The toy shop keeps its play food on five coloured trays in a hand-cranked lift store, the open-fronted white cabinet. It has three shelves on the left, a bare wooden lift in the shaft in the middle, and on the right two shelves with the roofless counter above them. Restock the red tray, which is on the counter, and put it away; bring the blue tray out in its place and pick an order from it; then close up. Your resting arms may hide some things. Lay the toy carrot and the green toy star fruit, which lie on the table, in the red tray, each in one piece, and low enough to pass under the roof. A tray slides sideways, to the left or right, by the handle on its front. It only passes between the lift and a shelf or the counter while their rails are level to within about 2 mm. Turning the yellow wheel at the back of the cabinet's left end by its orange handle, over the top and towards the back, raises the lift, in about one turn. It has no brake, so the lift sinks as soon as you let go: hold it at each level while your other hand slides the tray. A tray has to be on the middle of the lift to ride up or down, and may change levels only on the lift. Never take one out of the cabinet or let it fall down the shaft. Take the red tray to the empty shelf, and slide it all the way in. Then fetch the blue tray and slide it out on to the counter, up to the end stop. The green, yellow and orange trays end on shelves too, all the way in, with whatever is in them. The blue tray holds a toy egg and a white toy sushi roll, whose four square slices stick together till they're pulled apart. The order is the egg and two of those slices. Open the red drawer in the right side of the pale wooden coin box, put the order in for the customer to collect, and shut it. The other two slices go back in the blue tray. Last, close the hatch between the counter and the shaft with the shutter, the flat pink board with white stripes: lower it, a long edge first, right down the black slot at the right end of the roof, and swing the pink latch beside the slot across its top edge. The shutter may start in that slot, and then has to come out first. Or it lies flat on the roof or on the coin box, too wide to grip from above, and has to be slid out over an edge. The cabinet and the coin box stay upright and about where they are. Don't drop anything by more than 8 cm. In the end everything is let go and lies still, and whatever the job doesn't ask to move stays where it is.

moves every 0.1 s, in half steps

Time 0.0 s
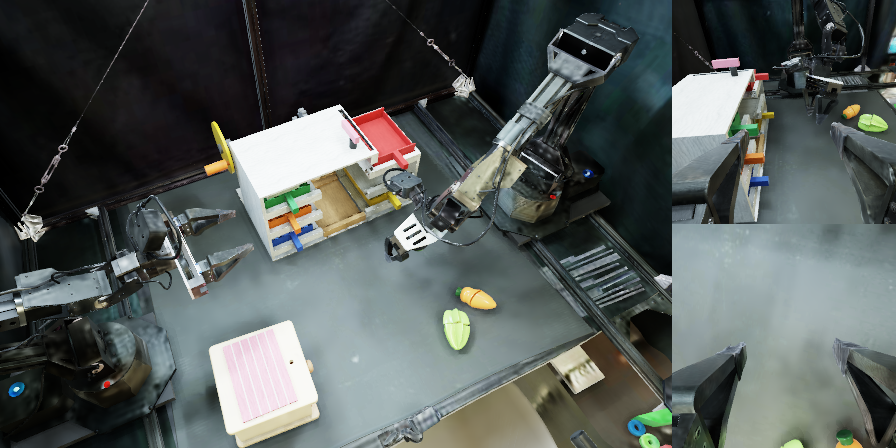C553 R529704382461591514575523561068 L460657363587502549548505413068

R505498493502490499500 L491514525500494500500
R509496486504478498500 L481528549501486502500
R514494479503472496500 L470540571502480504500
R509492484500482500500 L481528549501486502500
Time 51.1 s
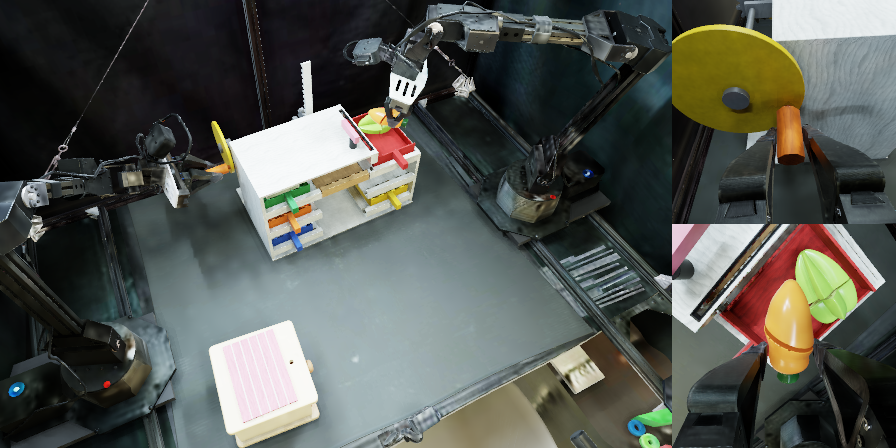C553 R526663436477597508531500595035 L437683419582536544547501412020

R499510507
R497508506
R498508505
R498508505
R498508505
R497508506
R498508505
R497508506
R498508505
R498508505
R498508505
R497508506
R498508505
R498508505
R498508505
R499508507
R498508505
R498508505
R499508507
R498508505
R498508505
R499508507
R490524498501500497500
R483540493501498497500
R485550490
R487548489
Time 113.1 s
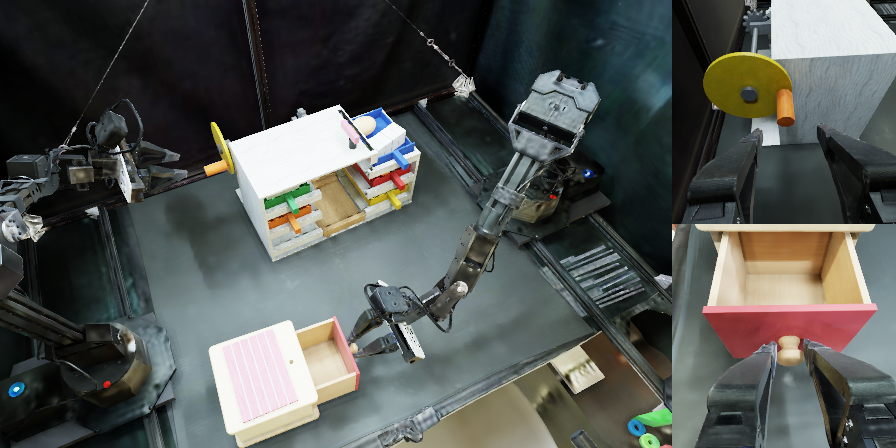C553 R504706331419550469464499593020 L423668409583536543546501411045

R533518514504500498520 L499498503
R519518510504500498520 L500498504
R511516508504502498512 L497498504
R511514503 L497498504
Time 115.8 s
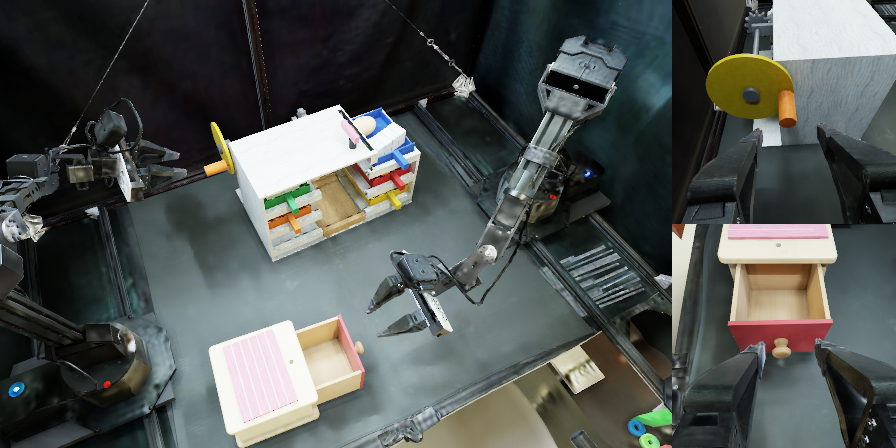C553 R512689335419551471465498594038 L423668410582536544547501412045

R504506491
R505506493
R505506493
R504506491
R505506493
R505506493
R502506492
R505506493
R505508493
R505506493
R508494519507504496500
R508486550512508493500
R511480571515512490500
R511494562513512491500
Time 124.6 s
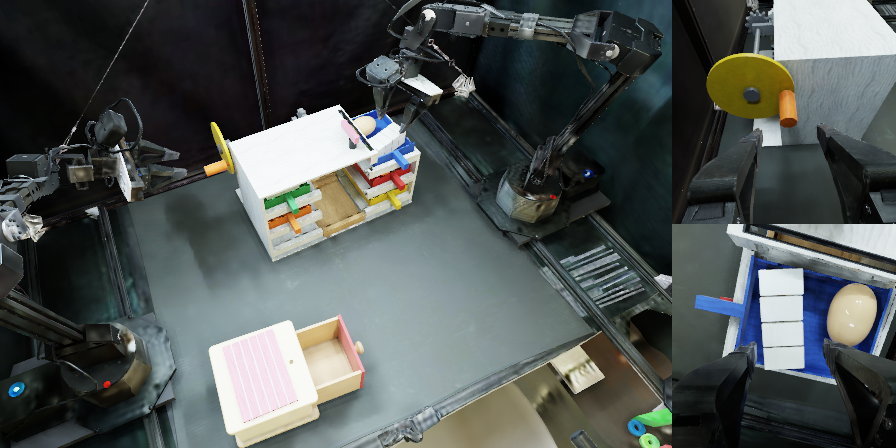C553 R526670438473593475432500574051 L423668410582536544547501412045

R502552490497496495500
R503552489
R503550489
R503536489496498497494
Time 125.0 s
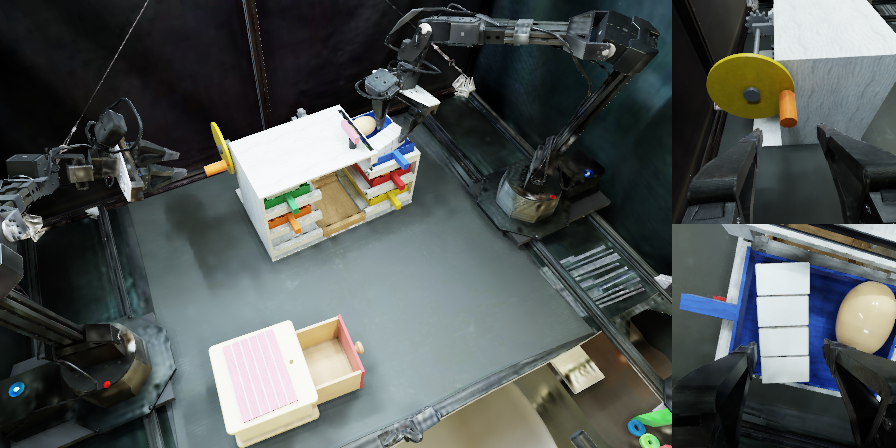C553 R526676438474593475432500573050 L423668410582536544547501412045

R503524489496498497494
R503516489498498496487
R504514491498500496487
R504514491497500495487
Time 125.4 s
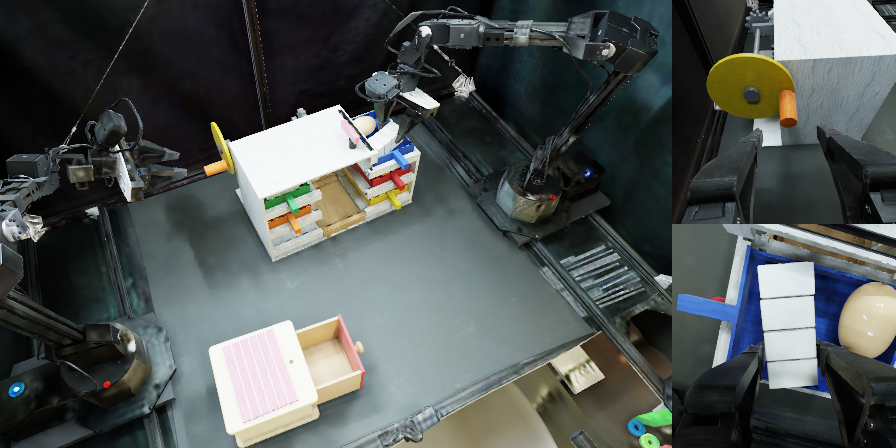C553 R526677438473593475432500573037 L423668410582536544547501412045

R504512491498498496487
R505514493498500496487
R504512491498500496494
R504514491497500495494
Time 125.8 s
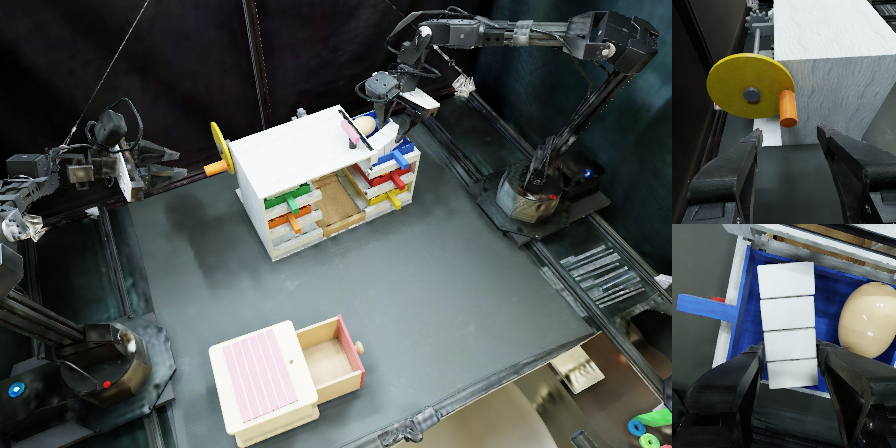C553 R526677438473593475432500573036 L423668410582536544547501412045

R502494492498498496494
R501472493499500498504
R505448497
R507434501
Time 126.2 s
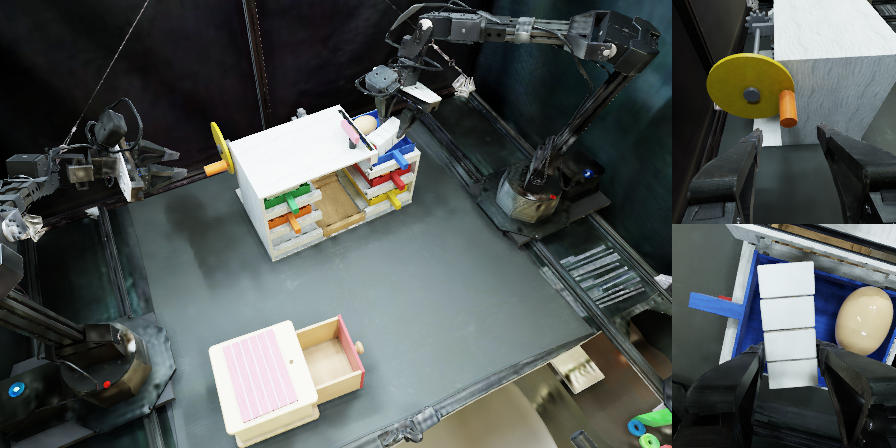C553 R526672438475593474432501573036 L423668410582536544547501412045

R515422508
R520418512
R516444512
R509472504
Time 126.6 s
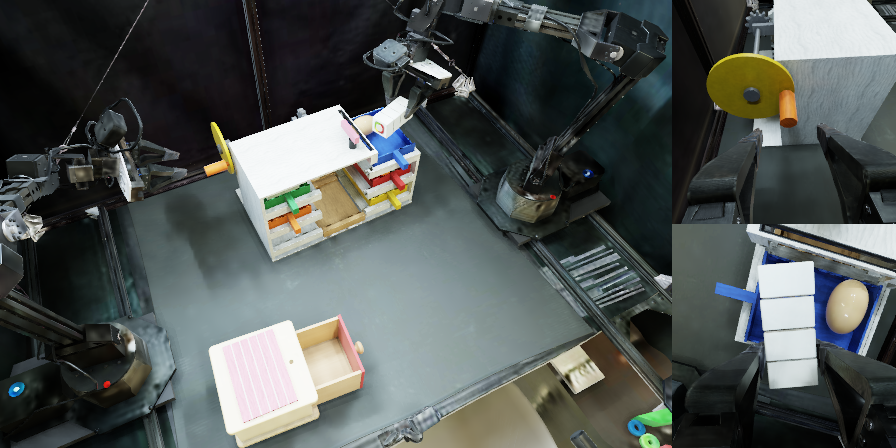C553 R529661439475593474431501572036 L423668410582536544547501412045

R500492500
R499494498
hold
hold
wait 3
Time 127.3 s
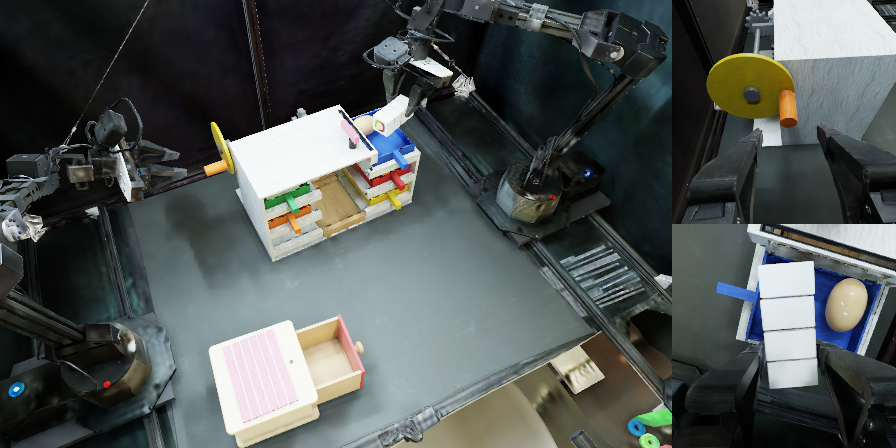C553 R529660439474593474432501573036 L423668410582536544547501412045

hold
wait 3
R503490476497504504500 L526494489504496495500
R506478452496508509500 L553490476509494491500
R509472432495506512500 L575486467512494489500
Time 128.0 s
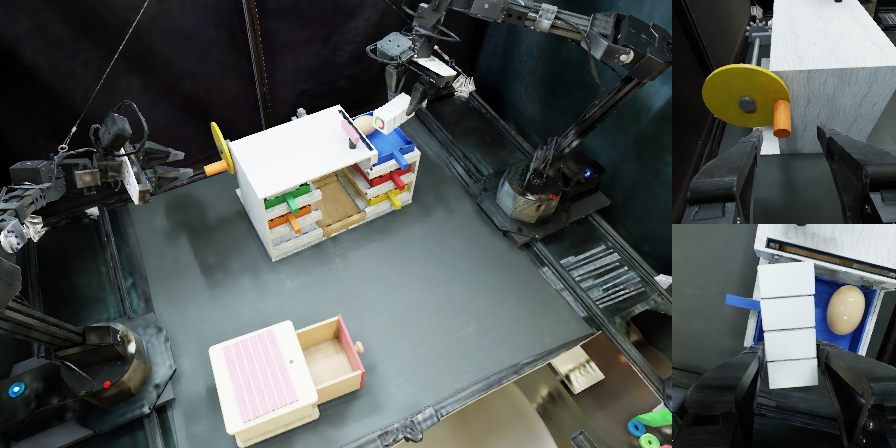C553 R529656435469592475435499576036 L428666408582531548550503413045

R509486445495502507500 L557492474507496492500
R504492444496504505500 L556492473507498492500
R498494437496508505500 L561490470508496489500
R494490421496508509500 L575486462510496488500
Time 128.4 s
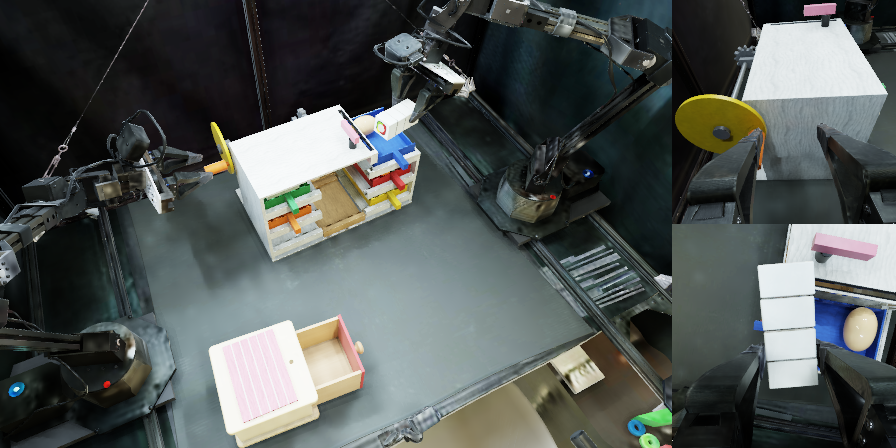C553 R529652425462589474439497579036 L438663404582523552552505415045

R489494420496508509500 L576482459508498489500
R480496420495508512500 L572482457505498488500
R479500423494508510500 L567482460506498490500
R476502425493508513500 L565482456505498493500
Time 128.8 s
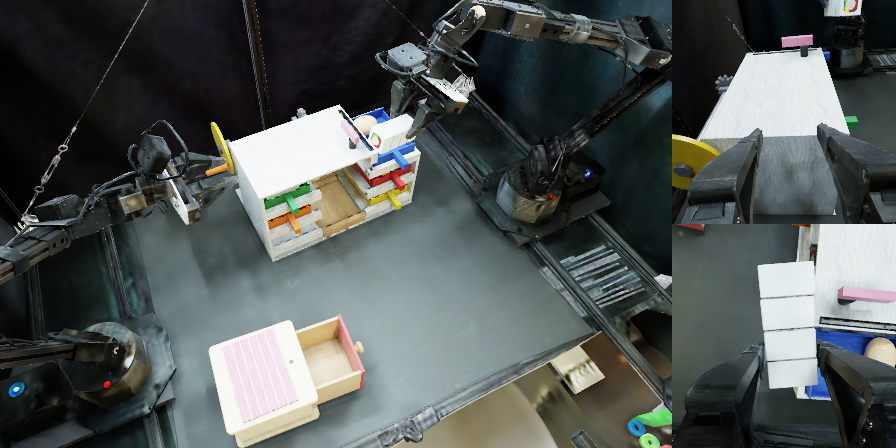C553 R526649411454585474445496584036 L451658397583514554554507416045

R471504425493508513500 L561480454503500494500
R469502426494508514500 L557480454
R467506425492508515500 L553478456499502498506
R465508426492508515500 L552474454500502500506
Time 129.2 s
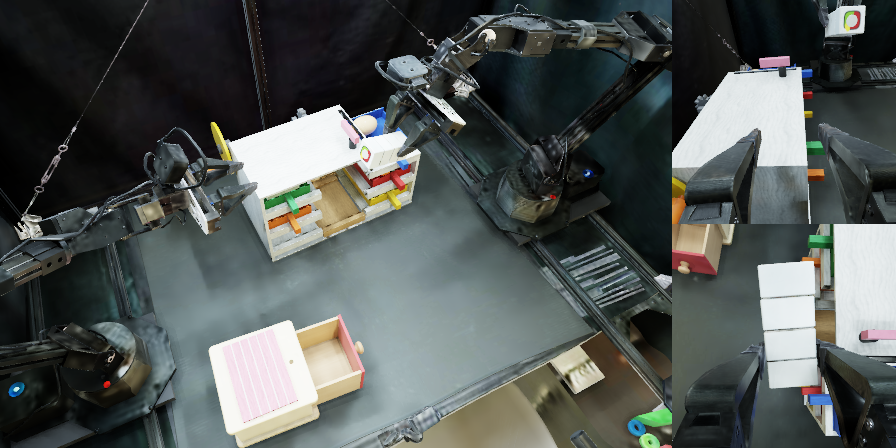C553 R521646397443577472452496588036 L461653389583511554554506416049

R463512427491508514500 L552468454
R465512426491508514500 L554462453498504505500
R464510424491506514500 L557460449495506507500
R466510423492506515500 L555458450496508509500
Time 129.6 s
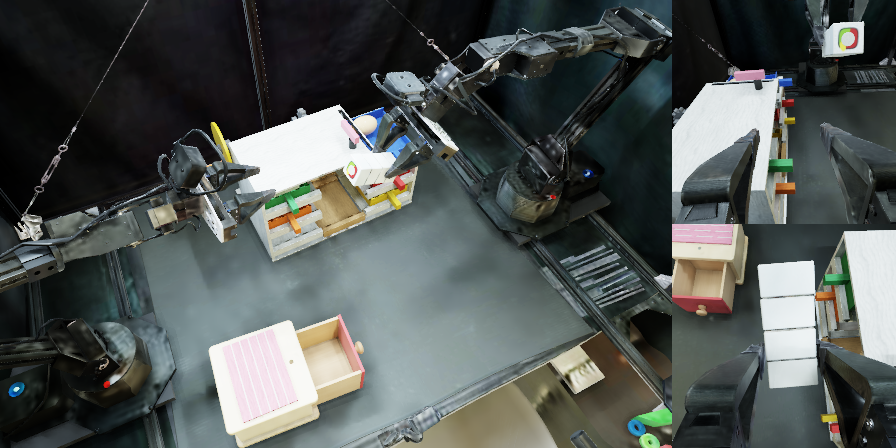C553 R515645384434569470458499591036 L470648380584515552552506415050

R464508424491504516500 L554456448495508512500
R464504424490502519500 L552456449494508514500
R464504424489502517500 L553452447493508517500
R476508451495500512500 L551454450492508520500
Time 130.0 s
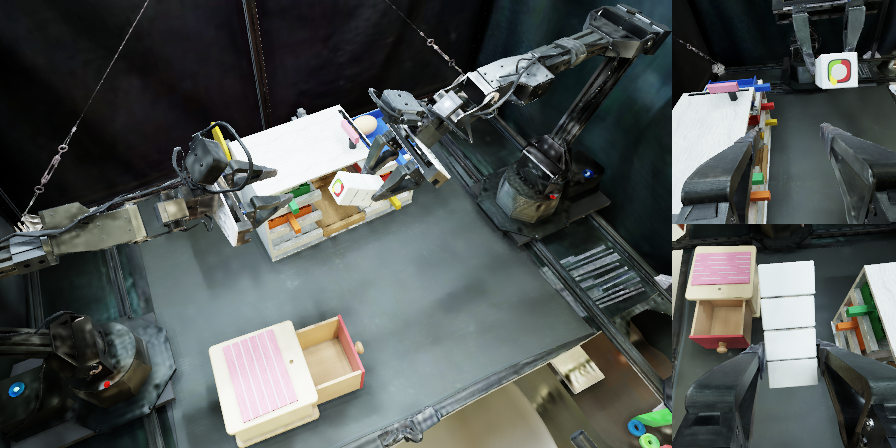C553 R509645372427560467462504592036 L478640371584524549548507413050

R489506474501498506500 L544464456488506520500
R493506495 L539472463489504517500
R495508496 L534476470492504515500
R497506495 L525482482497504511500
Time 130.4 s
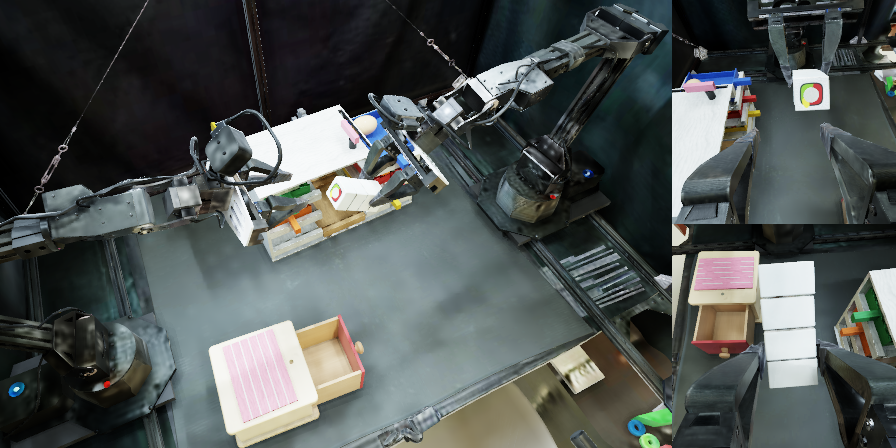C553 R508645371426559468462504593036 L484635365582536544546505411050

R496506493 L521486489496504509500
R497506495 L523488492496506509500
R497506495 L524490490496506509500
R497504495 L520490491495504507500
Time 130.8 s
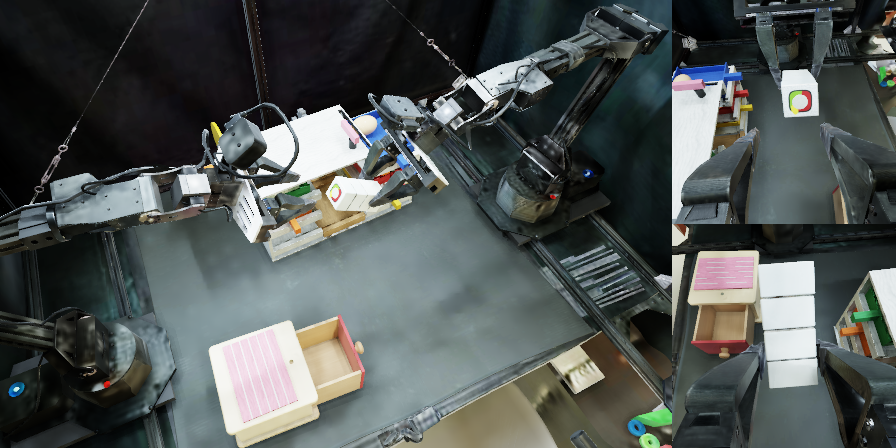C553 R508645371426559468462504593036 L487634363581542541544503410050

R497504495 L520490491497504506500
R497504495 L519490492497504506500
R497504495 L520492491499506507500
R497504495 L517490493498506505500
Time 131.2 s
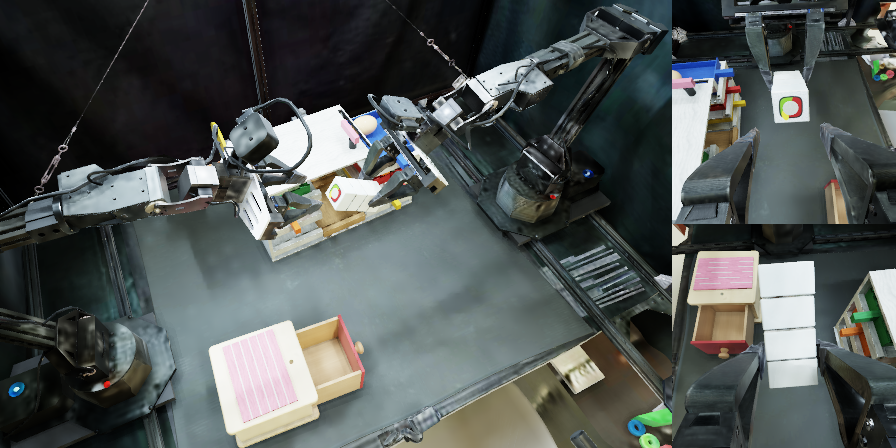C553 R508645370426559468462503592036 L489634362580547537542501409050

R499504494 L513494495
R500502496 L509494500
L505494502
L505492504
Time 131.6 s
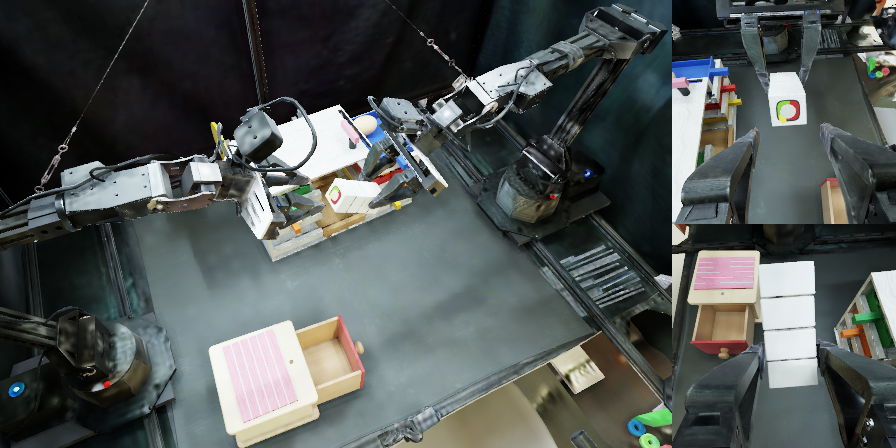C553 R508645370426559468462503592036 L490633361580548536541500409050

L505492504
L504494503
L505494504
L505494504
L505494504
L505494504
L505494504
L505496504
L505494504
L505494504
L503494505
L505494504
L505496504
L505494504
L505492504
L505494504
L505494504
L503494505
L505496504
L504494503
L505496504
L525514514508498498500
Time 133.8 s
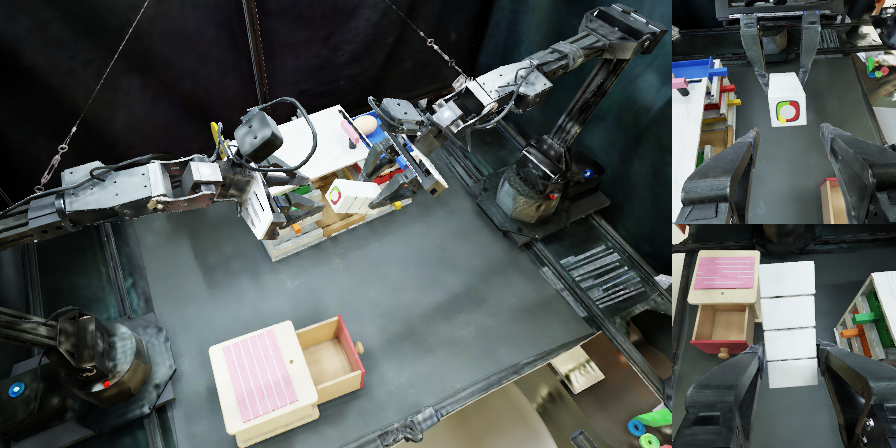C553 R508646370426559468461502592036 L491633362580548536541500409050

L545530521511496494500
L552534520510498497500
L547534516509500500500
L539524518506500499500
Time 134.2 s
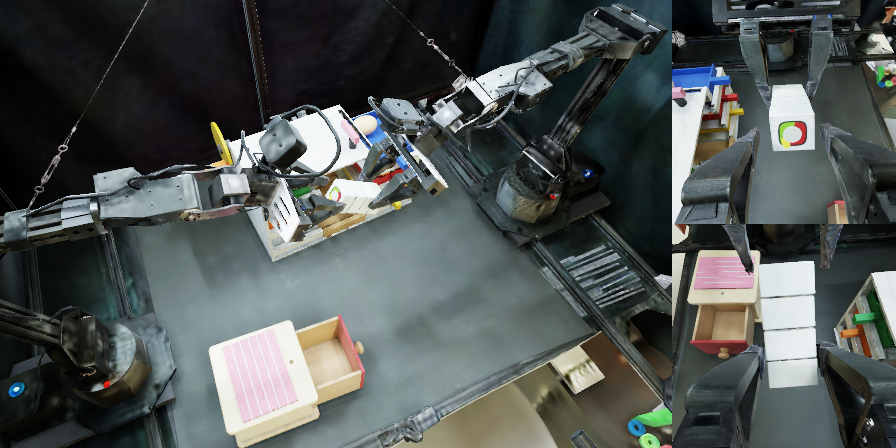C553 R508646370426559468461502592036 L498638365580545540544502410050

L537516514506502499500
L533512514
L529506516
L519496515504500498494
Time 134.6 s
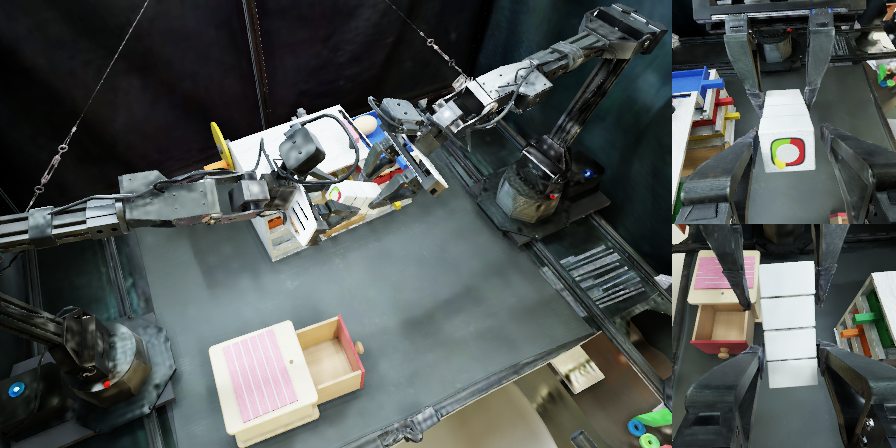C553 R508646370426559468461502592036 L503642366580545539542502409049

L510492510504500498494
L506490506504500498487
L506490506505500497487
L505490504505500497487
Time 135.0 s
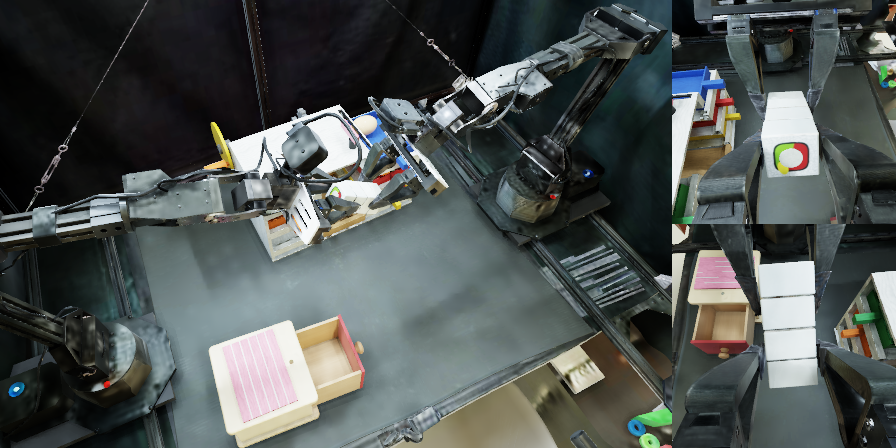C553 R508645370426559467461502592036 L504642367580545539543502410037

L505488504504500498487
L505488504504500498494
L505488504504500498494
L496484500504500498494
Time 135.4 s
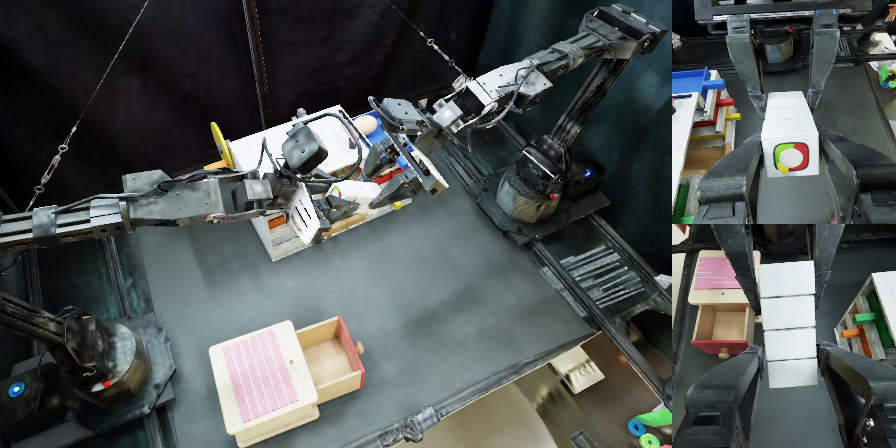C553 R508645370426559467461502592036 L504642367580545539543502410037

L488476495505502497504
L476470490
L467468486
L449456477
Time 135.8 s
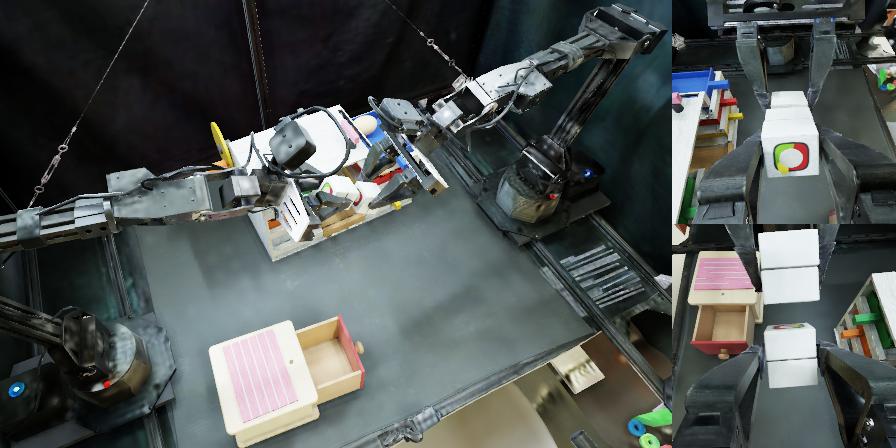C553 R508645370426559467461502592036 L500638366581544540544502410037

L437456468504502503500
L456468473
L481486485
L497498495
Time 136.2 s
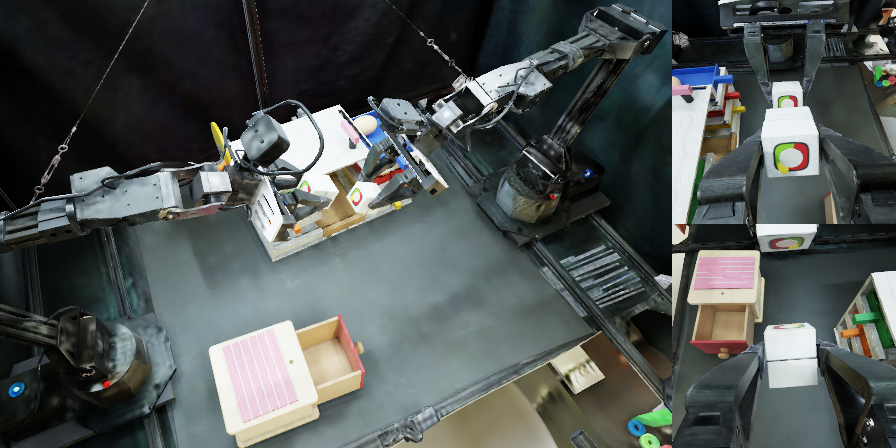C553 R508646370426559468461502592036 L493634362580545540544502410037

hold
L501496497
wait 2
L499494498
L501494497
L502496499
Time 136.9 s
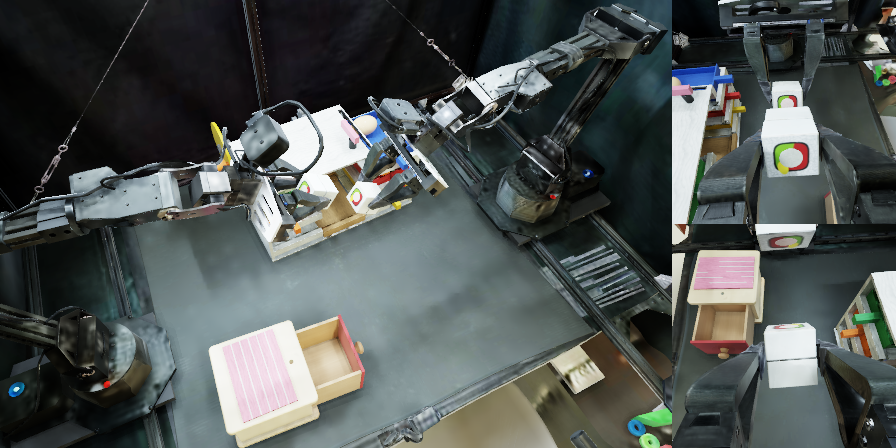C553 R508646370426559468461502592036 L493634362580545540543502410037

hold
hold
hold
hold
hold
